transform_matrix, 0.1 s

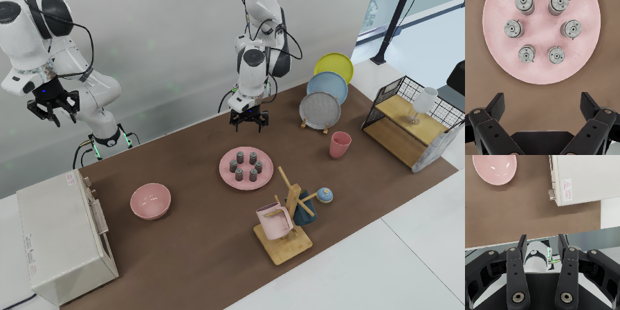R 318 -501 410, 0 0 -100, -16 -99 0, 44. L 433 88 167, -2 -1 -100, -53 -85 2, 87. Camera 1169 -395 1100, -55 31 -78, 49 87 0
right matrix: 0.987 -0.162 0.000 0.318 -0.162 -0.987 0.001 -0.501 -0.001 -0.001 -1.000 0.410; gripper: 0.044
left matrix: 0.850 -0.527 -0.025 0.433 -0.527 -0.850 -0.008 0.088 -0.017 0.019 -1.000 0.167; gripper: 0.087

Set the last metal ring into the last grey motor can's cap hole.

right matrix: 0.987 -0.162 0.000 0.318 -0.162 -0.987 0.002 -0.501 0.000 -0.002 -1.000 0.411
left matrix: 0.854 -0.520 -0.002 0.413 -0.520 -0.854 -0.001 0.104 -0.001 0.002 -1.000 0.171; gripper: 0.088
